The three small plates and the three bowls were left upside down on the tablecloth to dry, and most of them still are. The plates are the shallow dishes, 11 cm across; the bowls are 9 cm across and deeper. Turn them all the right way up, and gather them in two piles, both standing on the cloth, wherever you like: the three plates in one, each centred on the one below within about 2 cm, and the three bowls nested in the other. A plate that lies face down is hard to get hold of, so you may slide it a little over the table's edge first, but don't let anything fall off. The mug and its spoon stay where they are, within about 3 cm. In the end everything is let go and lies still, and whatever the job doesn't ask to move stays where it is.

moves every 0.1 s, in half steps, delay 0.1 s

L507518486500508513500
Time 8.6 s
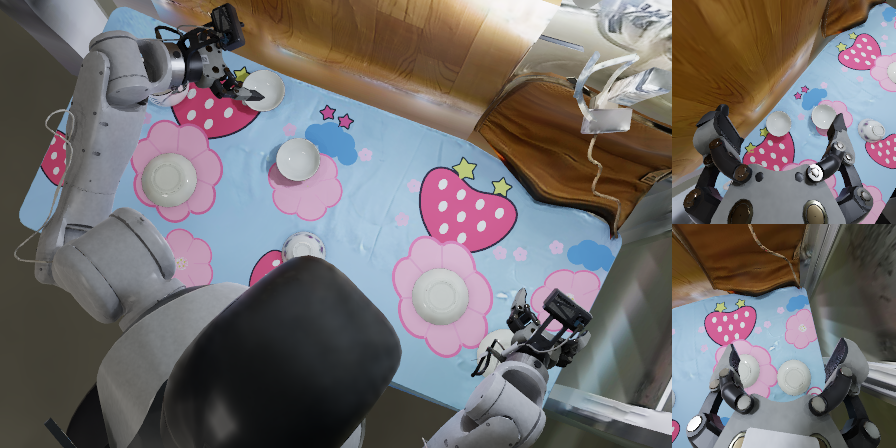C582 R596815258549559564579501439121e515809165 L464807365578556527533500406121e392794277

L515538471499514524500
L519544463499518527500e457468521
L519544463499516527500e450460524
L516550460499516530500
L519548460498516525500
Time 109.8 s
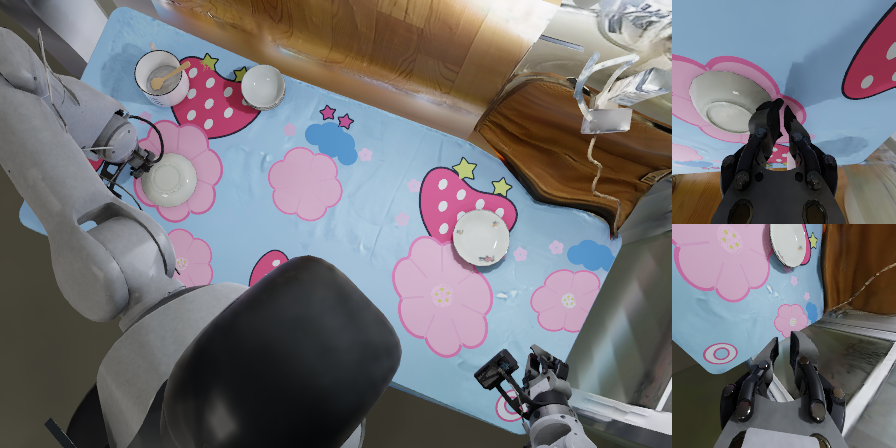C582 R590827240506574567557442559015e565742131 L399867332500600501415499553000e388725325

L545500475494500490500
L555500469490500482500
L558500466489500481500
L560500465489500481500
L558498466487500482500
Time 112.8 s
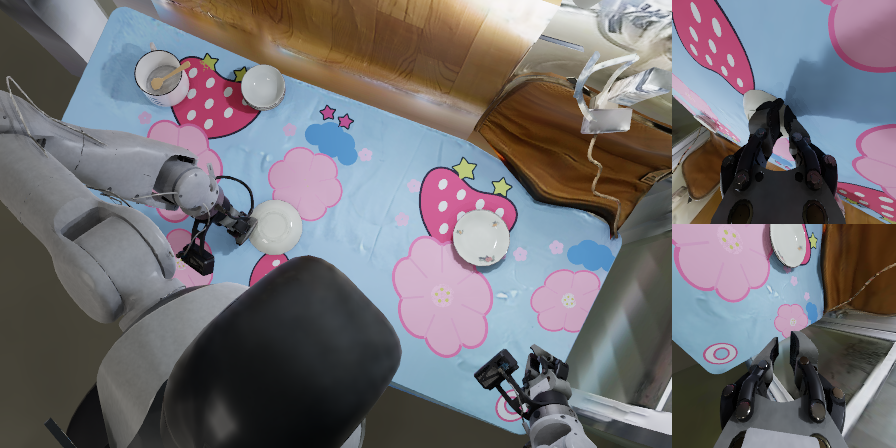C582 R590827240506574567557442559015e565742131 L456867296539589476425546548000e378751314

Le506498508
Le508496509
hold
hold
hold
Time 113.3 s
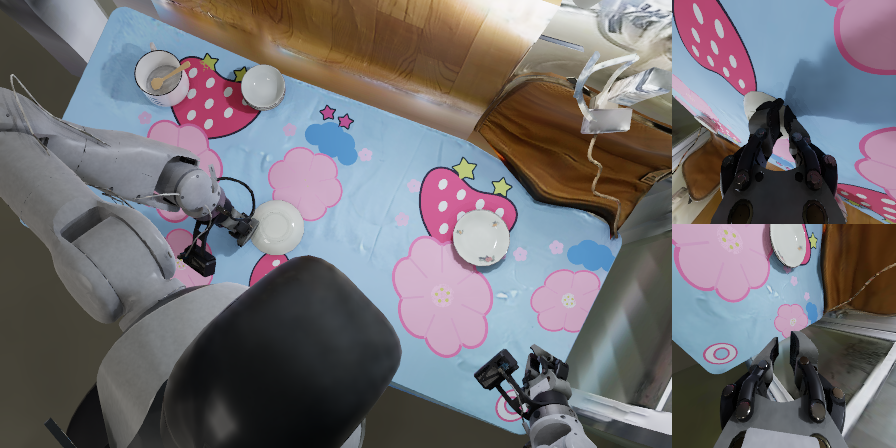C582 R590827240506574567557442559015e565742131 L456867296539589476425545548000e379751315

hold
hold
Le517486523
Le534476540
L500498506e536474540
L503496510e537476537
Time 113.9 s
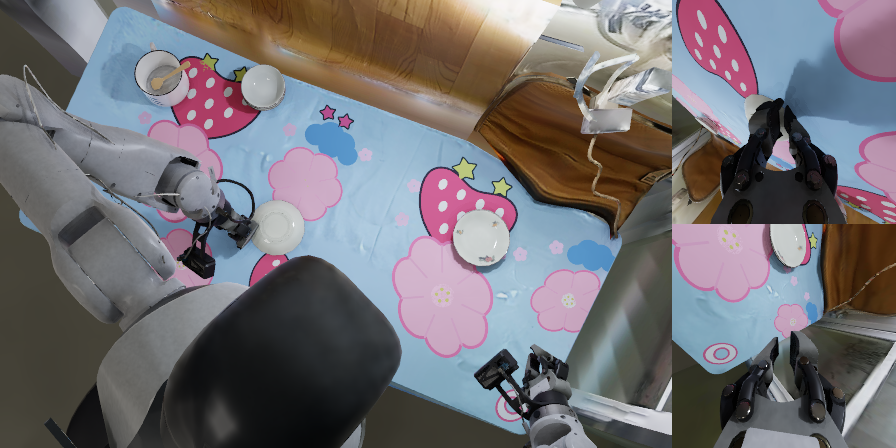C582 R590827240506574567557442559015e565742131 L456867294538589475425546548000e382749318

L504496520e540472537
L504494526504494499500e546466542
L502494524504494499500e562460552
L499494527506494500500e579452562
L499496530506494500500e598444569
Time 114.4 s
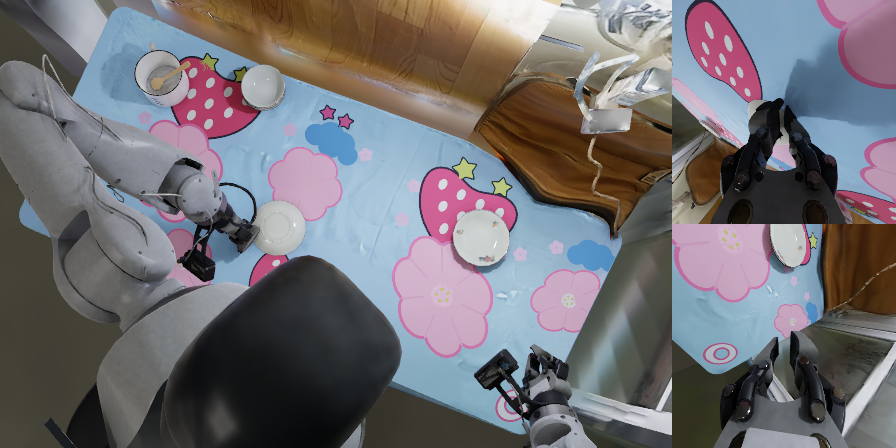C582 R590827240506574567557442559015e565742131 L456867292538589473426546549000e387748323

L496494532506492500500e617438576
L494494536507492502500e638430582
L490496540507492502500e656424585
L485496547508492504500e674420588
L478496555511492504500e693414588
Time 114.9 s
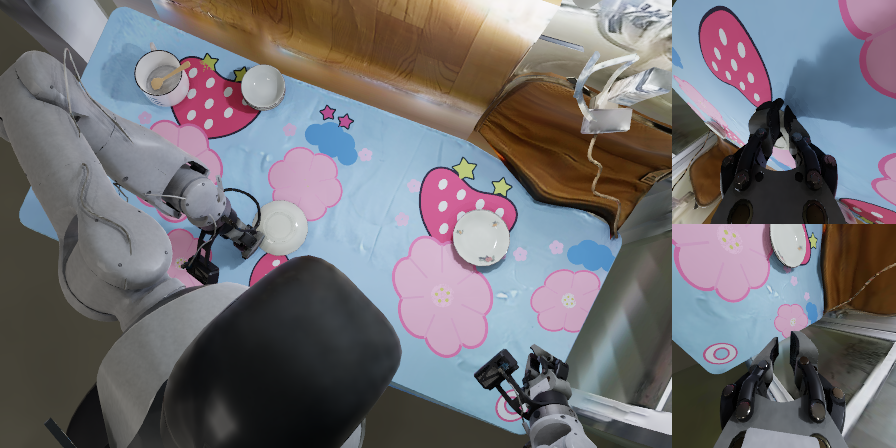C582 R590827240506574567557442559015e565742131 L459867288540587470428549548000e393747327

L470496567514492507500e679414579
L462498579516490510500e663412569
L454498597520490512500e643412560
L448498609523490512500e624412550
L446498616524488513500e600416541
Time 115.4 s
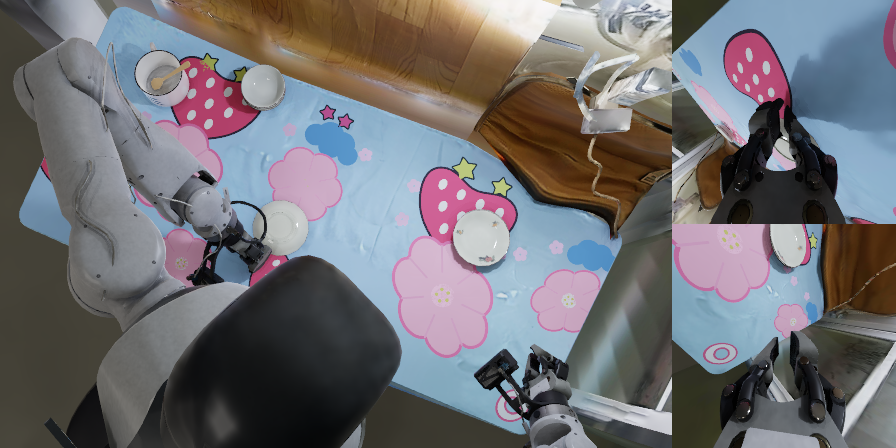C582 R590827240506574567557442559015e565742131 L463867281542584465430554546000e404747333

L448498618526488512500e578422531
L454498613525488511500e558430522
L463496602521488509500
L475496584518488506500
L483496567514488504500e508468504
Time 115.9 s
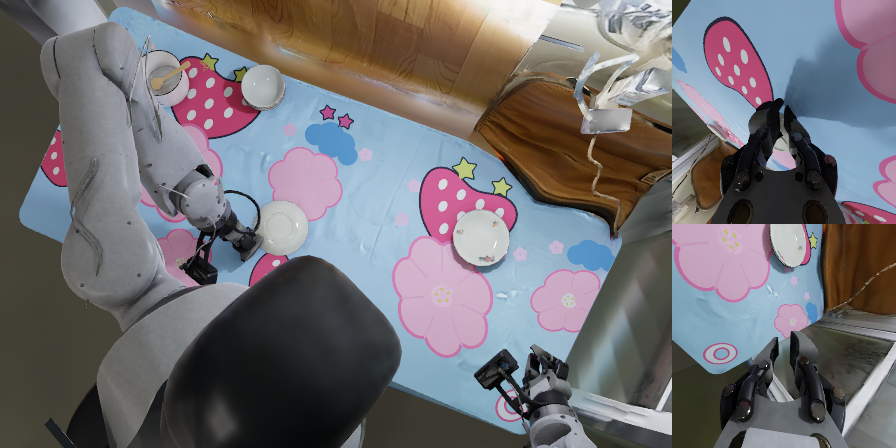C582 R590827240506574567557442559015e565742131 L458867288538587470428549549000e415741337

L484496558511488504500e508472504
L487494559511488501500
L487496559511488501500
L485496560513488502500
L489496546510492502500
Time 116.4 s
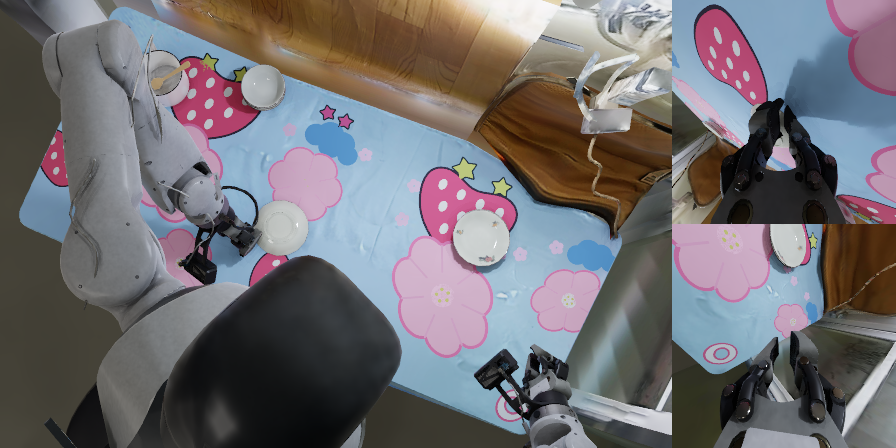C582 R590827240506574567557442559015e565742131 L457867291538588472427547549000e416739337

L495496531506494500500
L496498517
L498500510
L498500507
L500500506
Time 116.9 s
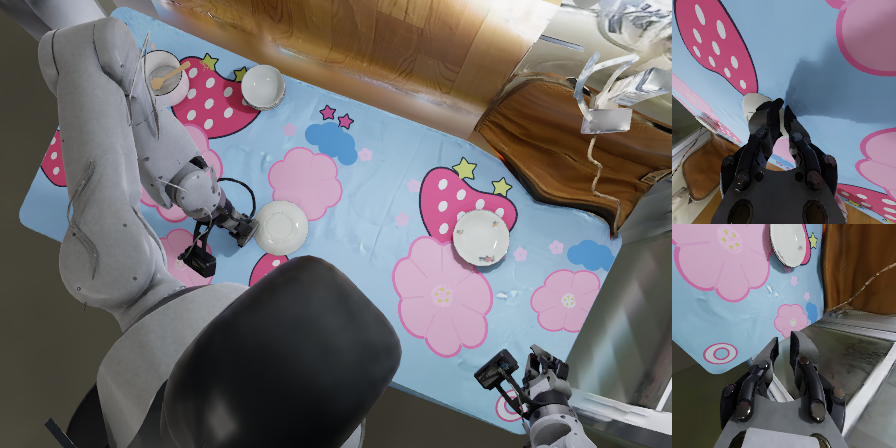C582 R590827240506574567557442559015e565742131 L456867296539589476425545548000e415737337

hold
hold
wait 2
L487500509508504512500
L472500516515508524500
L483496523516510525500
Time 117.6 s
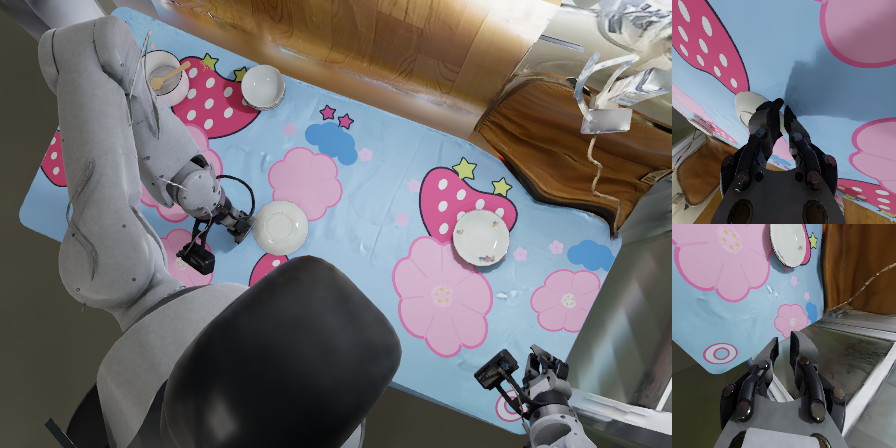C582 R590827240506574567557442559015e565742131 L453867299530594481422535552000e418736338

L492496531518510524500
L510498536518510524500
L523498536518510524500
L542498530517510523500
L553498523518510524500
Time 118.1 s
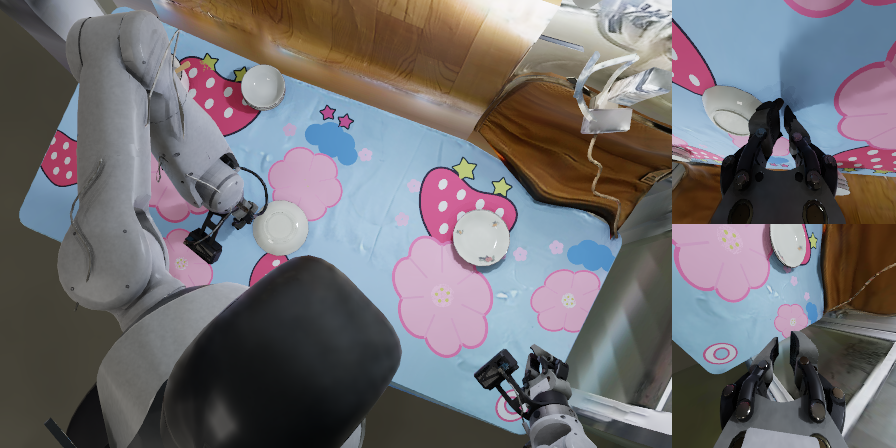C582 R590827240506574567557442559015e565742131 L453867307508600495421509561000e428733338

L563500488509508513500
L565500456
L540502461
L539502462
L543502461
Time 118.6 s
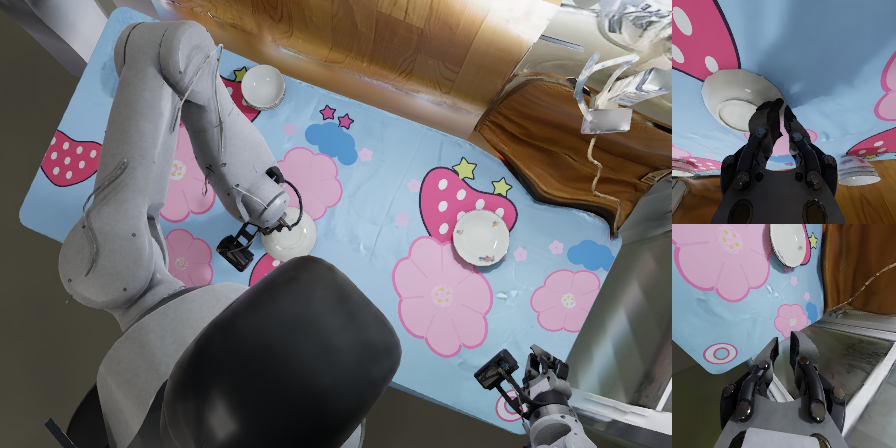C582 R590827240506574567557442559015e565742131 L466867303499600501423499563000e443737337

L551500454
L551502454
L531502471
L528500474
L528500474
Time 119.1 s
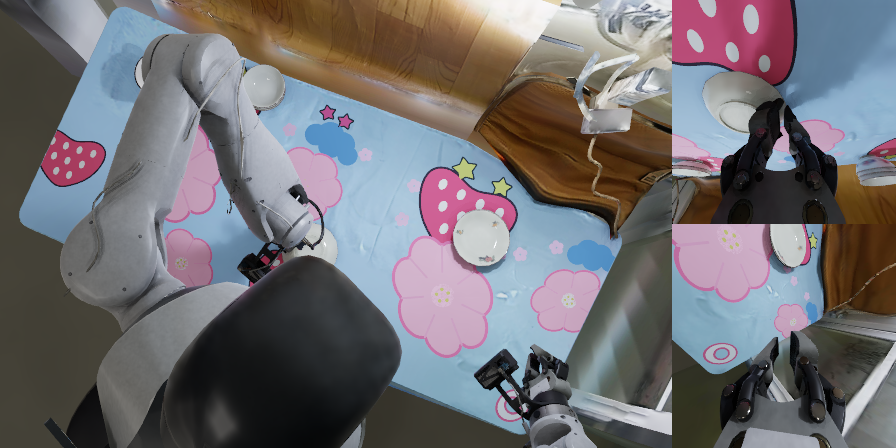C582 R590827240506574567557442559015e565742131 L476867295499600501423499564000e450741335

L534500469e540506485
L517502480e532500488
L515502487
L515500490
L517500486
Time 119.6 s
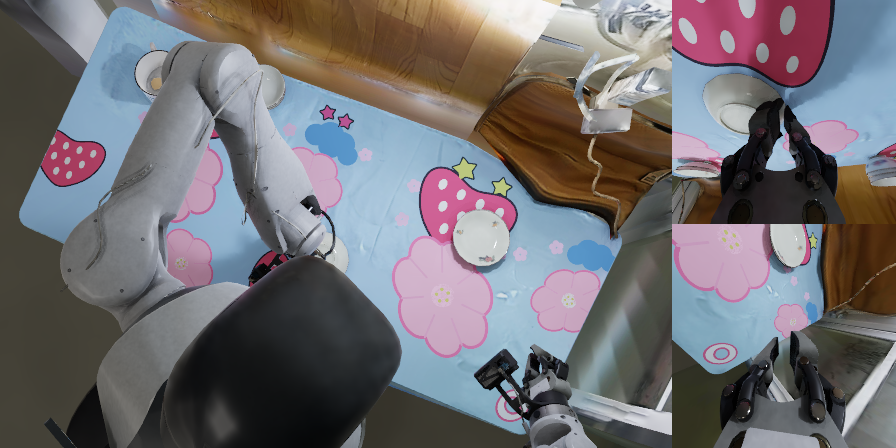C582 R590827240506574567557442559015e565742131 L482867291499600500423499564000e456742333

L512500487
L510502487e525496489
L508502488e527494488
L510500494
L510500494
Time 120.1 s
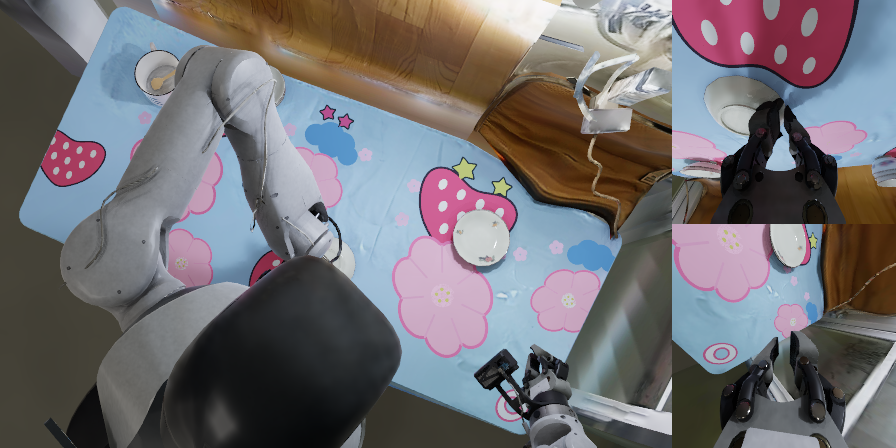C582 R590827240506574567557442559015e565742131 L484867288499600500423499564000e460742331

L509500492
L505500493
L502500496
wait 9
L502500512500506500500
L505500522500512500500
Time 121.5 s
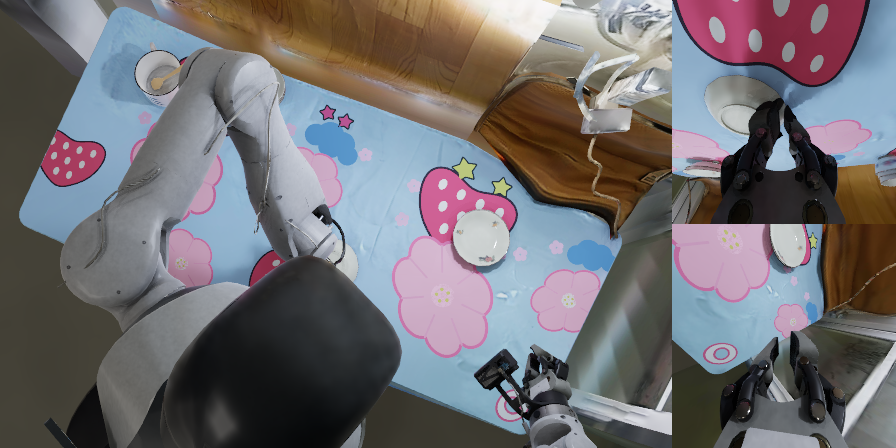C582 R590827240506574567557442559015e565742131 L485867287499600500424499565000e462742330

L513500515502508499500
L517500501
L521498485
L524500479
L532500470e537504476
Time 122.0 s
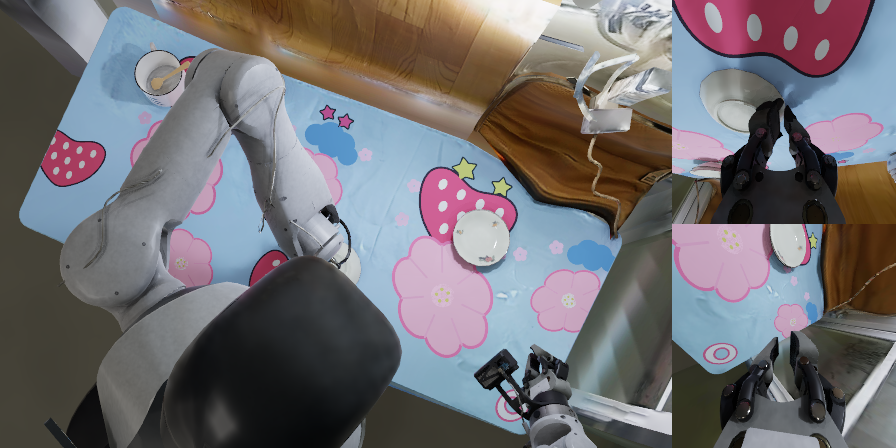C582 R590827240506574567557442559015e565742131 L489867287499600500427499568000e465741328

L540500466e544502471
L544500465
L545500467
L541500462
L543500464
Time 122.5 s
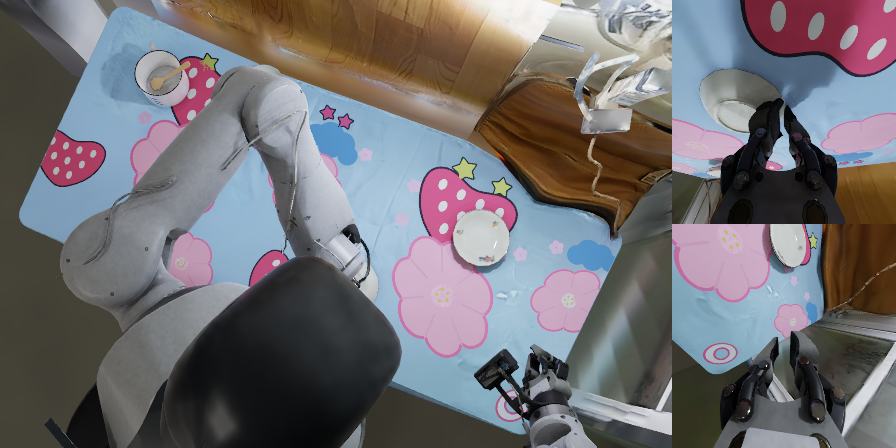C582 R590827240506574567557442559015e565742131 L499867278499600500427499568000e474743321

L541500462e543498461
L543500464e546494458
L545500470
L544500468
L534500469
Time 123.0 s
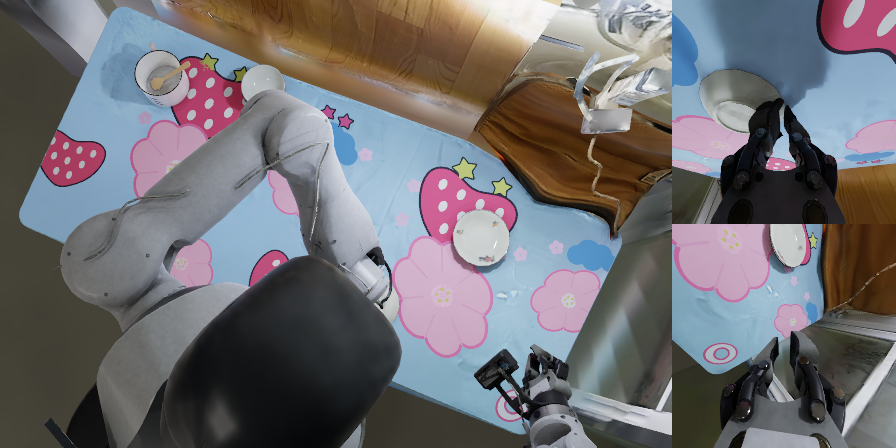C582 R590827240506574567557442559015e565742131 L509867269499600500427499568000e482744314

L528500474e528494465
L518500484e525486471
L515498496
L505488503
L500476506
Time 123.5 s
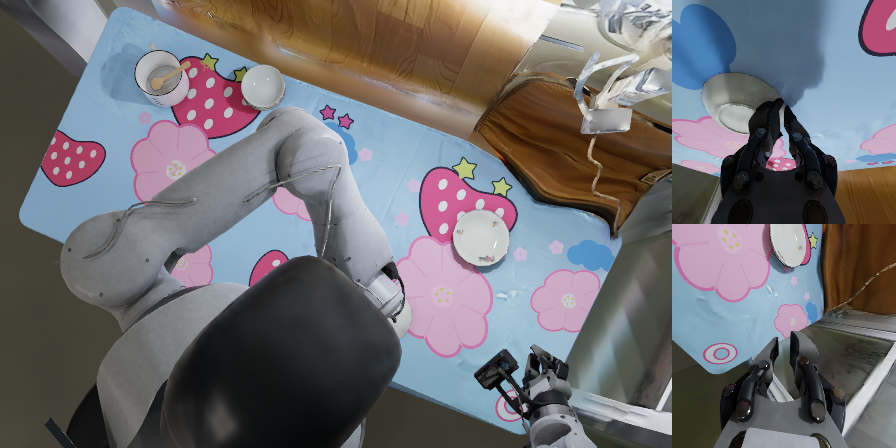C582 R590827240506574567557442559015e565742131 L513867264499600500427499568000e487742308

L500448506
L502426506e503426503
L505448503e505444496
L505482506
hold
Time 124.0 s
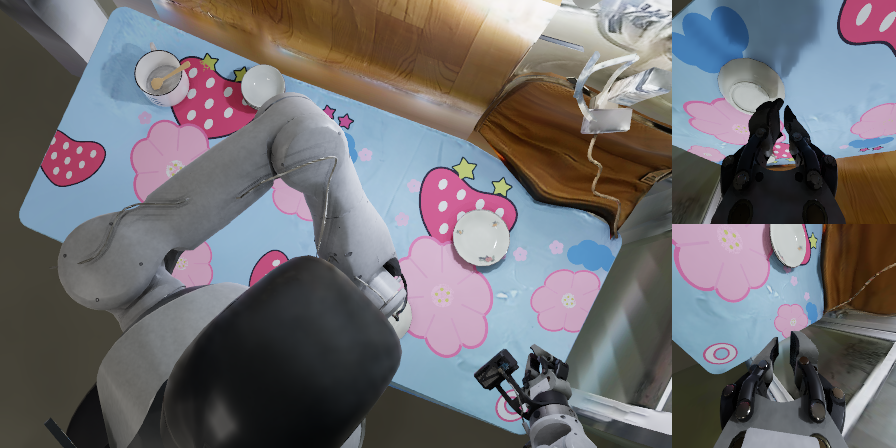C582 R590827240506574567557442559015e566742131 L513856265499600500427500568000e486733310

hold
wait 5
R479508510496492498484 L487480519492500494500
R457516518490482495484 L474462538482500489500
R443520525486478493494 L466464553484498490500
R443520525488480495500 L466472550489498493500
